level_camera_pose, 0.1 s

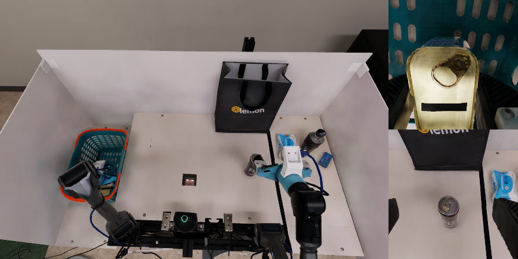R 273 711 316, -1 63 77, 100 1 1, 92. L -484 1139 348, 2 100 -3, 100 -1 7, 52. Camera 1198, -1 85 53, 100 1 0
R568678329499563577600501501092 L379785337502600497600499507052

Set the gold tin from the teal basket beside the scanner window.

L378768341501600498600499508011
